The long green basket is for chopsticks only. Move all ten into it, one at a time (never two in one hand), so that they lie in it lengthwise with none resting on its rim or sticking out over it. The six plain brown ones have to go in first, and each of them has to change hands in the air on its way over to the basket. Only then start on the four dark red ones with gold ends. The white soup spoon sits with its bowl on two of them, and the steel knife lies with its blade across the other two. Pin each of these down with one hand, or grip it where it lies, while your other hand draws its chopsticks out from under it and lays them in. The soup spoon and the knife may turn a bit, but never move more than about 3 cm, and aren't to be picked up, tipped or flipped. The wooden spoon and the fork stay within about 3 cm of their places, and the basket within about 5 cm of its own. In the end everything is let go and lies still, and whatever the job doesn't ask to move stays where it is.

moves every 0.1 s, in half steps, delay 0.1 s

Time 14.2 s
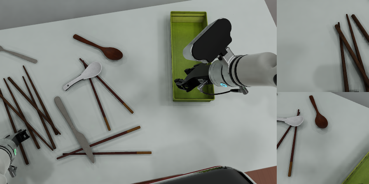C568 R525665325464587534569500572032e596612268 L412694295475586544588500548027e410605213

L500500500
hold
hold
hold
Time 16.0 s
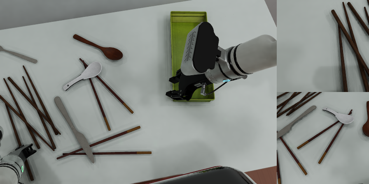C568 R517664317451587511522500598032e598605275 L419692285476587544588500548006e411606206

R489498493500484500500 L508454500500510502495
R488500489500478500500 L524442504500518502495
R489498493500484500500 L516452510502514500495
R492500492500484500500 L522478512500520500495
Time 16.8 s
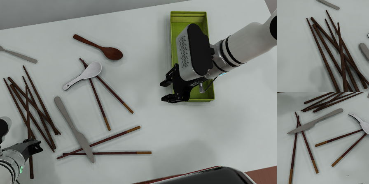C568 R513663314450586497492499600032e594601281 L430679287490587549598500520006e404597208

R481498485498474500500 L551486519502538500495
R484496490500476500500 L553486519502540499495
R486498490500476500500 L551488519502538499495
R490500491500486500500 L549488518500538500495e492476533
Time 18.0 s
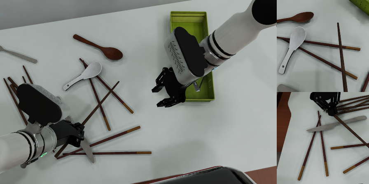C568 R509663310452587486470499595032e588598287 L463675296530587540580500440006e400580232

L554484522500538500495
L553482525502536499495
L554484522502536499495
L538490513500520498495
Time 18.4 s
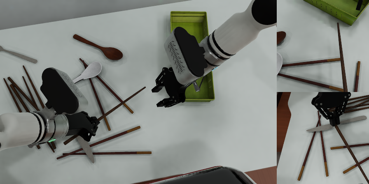C568 R509663310452587486470499595032e588598287 L472673299539587530560501420006e404573244

L534492511499518498495
L533496506500524500495
L539492510499520498495
L526496502499512498495
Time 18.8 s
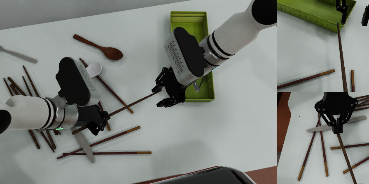C568 R509663310452587486470499596032e588598287 L479671301544586524546501411006e408572249

L518498500498510500495
L518498500500514500495
L521496505500512498495
L518498500500510500495
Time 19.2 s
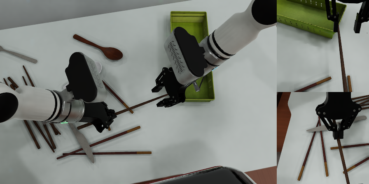C568 R509663310452587486470499596032e588598287 L482670302546586520538501408006e411574252

L518498500500510500495
L520496503500512500495
L514498503498508500495
L510500500
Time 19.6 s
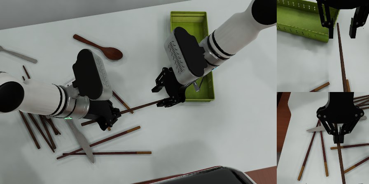C568 R509663310452587486470499596032e588598287 L485670303548586517532501405006e413575253

L504500499
L505500497
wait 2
R495510497
R489520495
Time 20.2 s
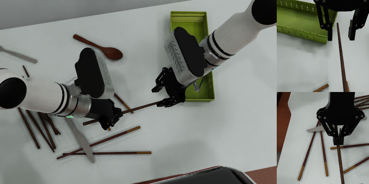C568 R509664310452587486470499596032e588598287 L486670303548586516531500405006e414576254

R485526494498498500500
R483528494
R483524494
R487520495
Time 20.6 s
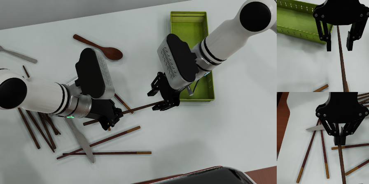C568 R506669309453587485470500595032e585600287 L486670303548586515531500405006e414576254

R494510499500500500468
R498502500500500500468
R498500500500500500480
hold
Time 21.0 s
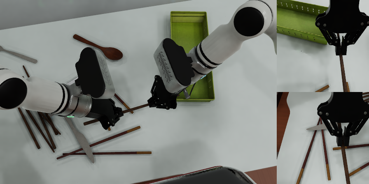C568 R505671309453587485470501595005e584601286 L486670303548586516531500405006e414576254

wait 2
L499500498500500500521
L499500498500500500521
L498500500500500500517
L497500503
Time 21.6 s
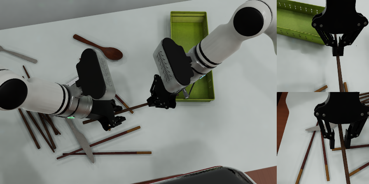C568 R505671309452587485470500595005e584601286 L487670302548586515530500405023e414576254

L497500503
L497500503
hold
L494478501
L488458499500498500500
R510502509500514500496 L476460496500484500496
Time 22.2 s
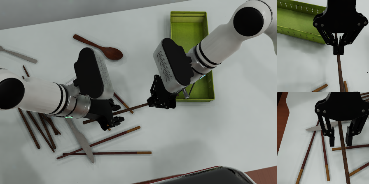C568 R505671309453587485470500595005e585601286 L486667302548586516531500405025e412574253

R520504519500530500496 L465476493500470500500
R529506526502536500496 L457496490501464502500
R529508526502538500496 L458508494503462503500
R529508526502538500496 L463512493504466501500
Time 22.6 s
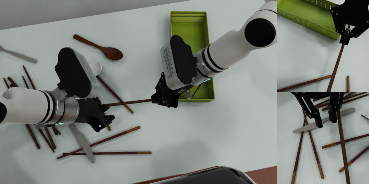C568 R508671312450586494490501600005e590603282 L479664300543587525553499415022e407568249

R529506526502536499496 L465512493504466501500
R527506525502536499496 L461516490502464500500
R526506527502536500496 L464516489502466500500
R527508525500536500496 L463520485500464502500
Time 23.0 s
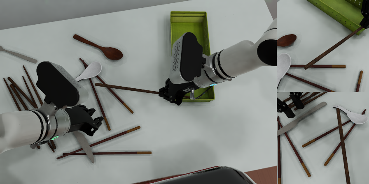C568 R512672316451587507514500599005e594606277 L472666300536586536572500430022e403569244

R523506522500536500496 L467520482500464502500
R521504522502534500496 L467520484500464500500
R521506522502536500496 L469520484498462500500
R523506522500536500496 L466518486498460500500
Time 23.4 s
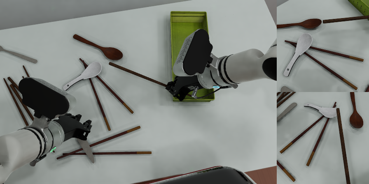C568 R518673322455587521543500590005e597609271 L463670298522586546590501456022e401581234

R522506520500534500496e500512484 L470516487500462498500
R524506520500536500496 L468518486500462500500
R524506520502534499496 L471518485500462500500
R522506520500534498496 L472516487500462498500
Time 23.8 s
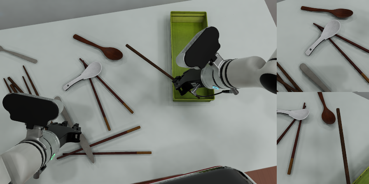C568 R523674327462587533566500575005e596612267 L455673295508586550599501483022e403591229

R520506519500536500496 L470516487499462498500
R519504521502536500496 L470516488498462500500
R520504519500536500496 L470518488500462500500
R520504519500536500496 L470518488500462500500
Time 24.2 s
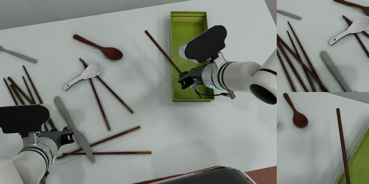C568 R528676331473587542583500555005e591616264 L448676293494586550599501511022e408599225

R519506521500534500496 L468518488500460498500
R519506521500534500496 L468516488500460498500
R521504522500536500496 L466518486500460500500
R515504516500530500496 L466522488500470500500
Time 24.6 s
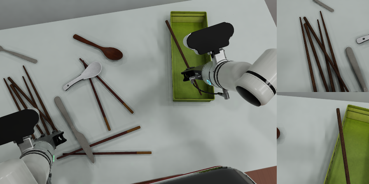C568 R533677336485587547595500531005e585619263 L440680291480586547592500539022e413605222

R509502513500522500496e490496516 L470524488498480500500
R508502510500516500496e500490518 L471520491498484500500
R511500513503512497496 L481514495500486498500
R510500509502508499496 L488510497500490498500
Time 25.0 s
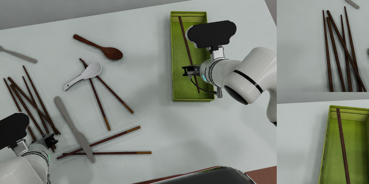C568 R535677338492587549599501515005e582619265 L434684289473586543585501552022e415608220

R505500505500508500496 L491510496
R506502508500512500496e500492516 L490510498
R506502508500512498496e499490520 L488510497
R510500511500510498496 L486510497
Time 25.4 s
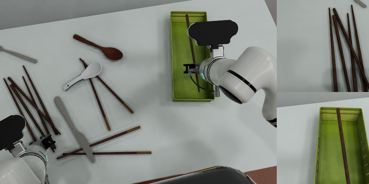C568 R537678339495587550600501508005e581619266 L432686288473587542584500555022e415608219

R512498511500512498496 L487510495
R508500508500512500496 L487508495
R501500504 L492504498
Re506494508 Le505506495
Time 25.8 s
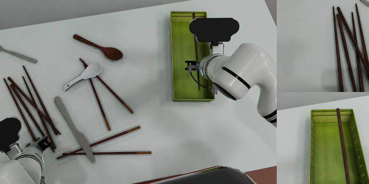C568 R538678341500587550600500499005e580618268 L429687287472587542583500555022e414608217

Re508494508 Le505506495
R503498503
hold
hold
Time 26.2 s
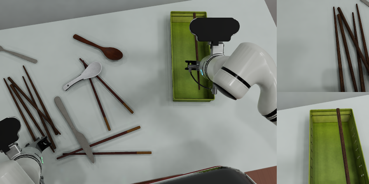C568 R539678341500587550600500499005e580617269 L429687287472586542584500555022e414608217

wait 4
R498516500 L491508512
R498530501 L481516526
R500546498 L477520536
R500550498 L476522537
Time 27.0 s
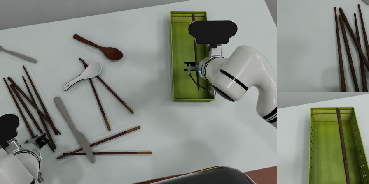C568 R538682342500586550600500499004e580618269 L427690291472587542583500555022e414608218

R499548496e504500499 L483522529
R499542496e505496503 L489520518
R504528501 L500514510
R505520503 L501508506
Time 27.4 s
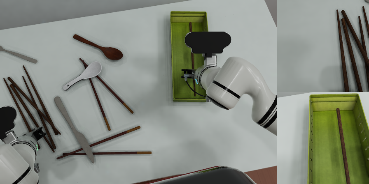C568 R538691341500587550600500499004e580618268 L423694295472586542583501555022e415608221

R502510500500500498514 L503506505500500500490
R500504498500500498511 L503506503500500500490
R499502498500500500508e508492510 L506506499500500498481
Re509490513 L506506499500500498486
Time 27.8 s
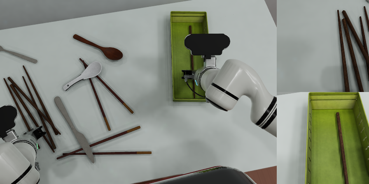C568 R538692341501587550600500499014e580618268 L422695296471586542583501555010e415608221

R503478503 L502504499500500500494
R501456502 L503504497500500500495
R498434500500498500500 L505484495500500500495
R500420498500496500500 L506462491
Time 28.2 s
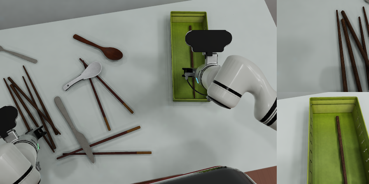C568 R538687341500587550600500500014e582616270 L423695296472586542583500555006e415608221

R495434495502484500517 L510440494500506500495
R491456487500474498517 L513430497500512500495
R497480487499482498511 L510448500500510500495
R495488486500480500500 L516468504501520502495
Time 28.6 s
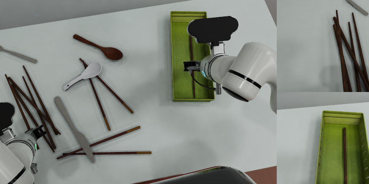C568 R536675340494586550599500512030e587613273 L426684295475587543586500551006e411605221

R491490479498468500500 L530478503501532502495
R489490477498464500500 L542482506500538500495
R489490479500466500500 L537488507500538500495
R487492476500466500500 L537488509502538500495
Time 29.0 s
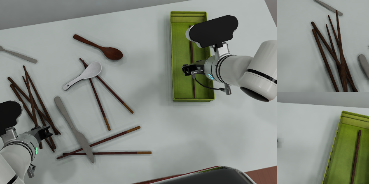C568 R533672337483586548594500534031e594610273 L433681295484587547595500531006e408600221

R489492477498464500500 L537486507502538500495
R489492477498464500500 L539486508500538500495
R489490479498466500500 L539486510500536500495
R489490477498466500500 L539488510502536500495e485472511
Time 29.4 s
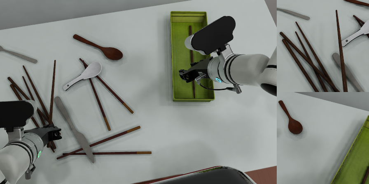C568 R529669332471586542582500558031e601605273 L442679296498587550600500504006e404595222

R489490477498464500500 L539488508502538500495
R489492477498464500500 L538488505500538500495
R489492479498466500500 L534486511500536500495
R489490479498466500500 L534486511502536500495
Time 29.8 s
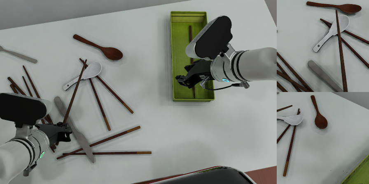C568 R526667328461586532563499578031e605598275 L451677297512587548597500476006e401588226

R489490477498466500500 L536488511502538500495
R489490477498466500500 L537488509500538500495
R487492476498466500500 L538484513502536500495
R487492478498466500500 L538484513502536499495
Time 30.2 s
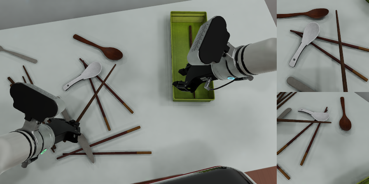C568 R522665323453586521539499592031e607593278 L459675298525587543587500450006e400580233

R487494478496466499500 L540486512502536499495
R487496478497468497500 L537482515502534500495
R485498476497468497500 L542482514502536500495
R486500474498464500500 L541482516502536499495e520478538
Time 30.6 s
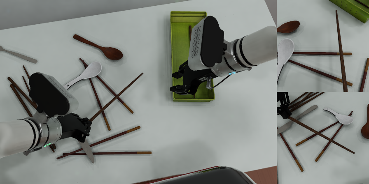C568 R519663320450586509514498599031e605590282 L467674298536587535570500429006e403572242

R484502473496464499500 L541482516502536499495e517502523
R483502475496470499500 L540490504497530497495
R482500479496474499500 L535494498496526499495
R490500481496480499500 L530494503498520500495
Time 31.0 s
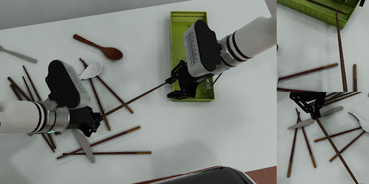C568 R516663316450587496489498599031e600589286 L474671301543586526549501413006e406570247

R495500488498490500500 L518498500498512500495
R497500489498492500500 L515498499498510500495
R497502489498488500500 L515496499500512500495
R495502488496488499500 L518496500500512498495
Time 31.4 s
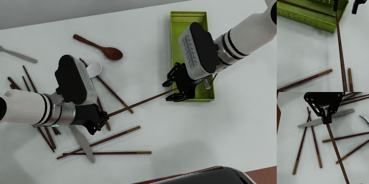C568 R515663314451587491479498598031e597589287 L478671301546587521540500409006e408572250

R493500488496490499500 L516496500500514500495
R493500488498488500500 L516496500498514500495
R496500491498490500500 L516496502498510500495
R499500494 L508500500
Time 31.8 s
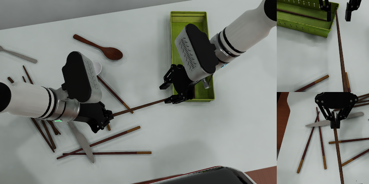C568 R514663312452586486470499595031e595589289 L481670301548586516532500405006e410574251

R499500496 L504500499
R501502496
R501502496
R503502497
R503502497
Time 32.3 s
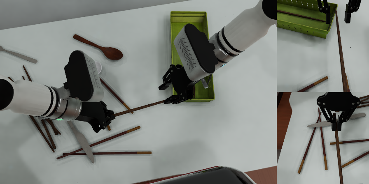C568 R513663312452586485469499595031e594589289 L481670301548586515531500405006e411574252

hold
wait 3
R490508498
R483518496
R475526492
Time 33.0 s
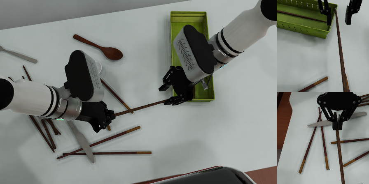C568 R513664311452587485470500595031e593590289 L481670301548586515531500405006e411574252

R473530491
R477526492
R481522493
R488512497500500500469
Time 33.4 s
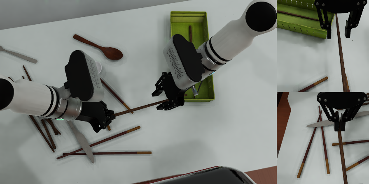C568 R509670310452587485470500595031e590593289 L481670301548586515531500405006e411574252

R494504499500500500469
R496500501500500500481
hold
hold
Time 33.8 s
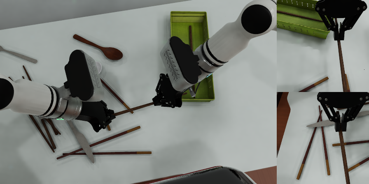C568 R508671310453587485470500595005e589593289 L481670301548586516531500405006e411574252

hold
L500500498500502500521
L500500498500500500521
L500500500500500500516
hold
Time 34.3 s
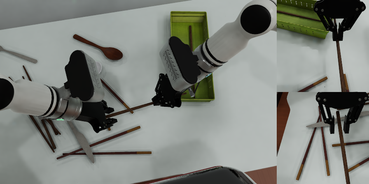C568 R508671310452587485470500595005e589593289 L482670301548586515531500405024e411574252

hold
hold
hold
L494480499
L490460498500496500500
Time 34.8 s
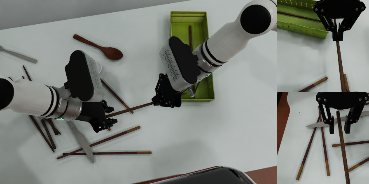C568 R508671310452587485470500595005e589593289 L481669301548586515530500405025e411573252

R506502508500514500496 L477458503502482500496
R514504518500528500496 L465470502502472500500
R521506524502534500496 L458492502502468500500
R522506526502534500496 L460508505502464500500
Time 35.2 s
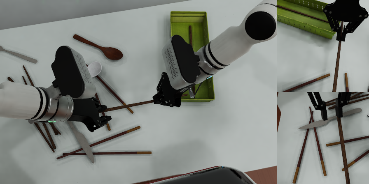C568 R509671312451587491483501598005e592594287 L477663300546586522544499410022e407567249

R521506524502534500496 L462514503502464500500
R521506524500534500496 L466510504504466501500
R521506522500532500496 L466510506503466503500e482522471
R521506522502534499496 L468512503503466503500e480544462
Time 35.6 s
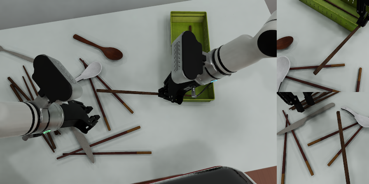C568 R512672317450586503508501600005e598596283 L470665302538586534568499426022e404564245

R519506521502534499496 L467520494500464500500
R520506519502532500496 L467522490498466500500
R519506521500532500496e514504487 L468518496500464500500
R518506521500532500496e509506490 L468518494500464502500
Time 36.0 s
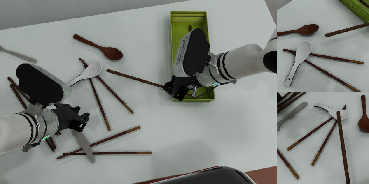C568 R515673321452586515530500595005e601598280 L463668302528586542583500444022e401572239

R517504523502532499496 L471518493500464500500
R518506519502532499496 L470518495500464500500
R517506516500532500496 L470520495498464500500
R516506518500532500496 L474516498498464500500
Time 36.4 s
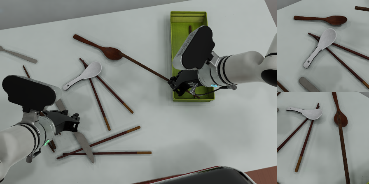C568 R519674325457586527553500585005e602600277 L456671302515586548595501469022e401582234

R516506518500532500496 L474516498500464500500
R515504516500532500496 L474516496500464498500
R514504518500534500496 L474516496500464498500
R514506518500532500496 L472516497500462500500
